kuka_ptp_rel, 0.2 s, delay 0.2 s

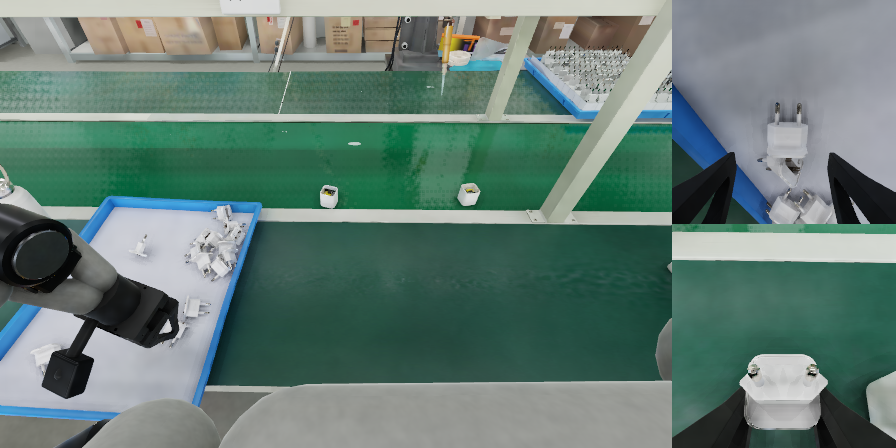R joints 24 52 44 -90 33 29 -42, 434 -610 21, 79 1 -61, 1 -100 -1, 35. L joints 53 79 76 -142 -91 -86 5, 301 332 74, 17 -8 -98, 35 93 -2, 58. Torso joints 570. Base. Camera 64 59 539, 69 0 -72, -1 -100 -1

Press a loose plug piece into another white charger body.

R: PTP_REL {A1 0.04, A2 -0.09, A3 0.10, A4 -0.15, A5 -0.06, A6 0.11, A7 -0.04}
R: GRIP(0.0)
L: PTP_REL {A1 0.00, A2 0.02, A3 0.00, A4 0.00, A5 0.00, A6 0.23, A7 0.00}
L: GRIP(58.7)
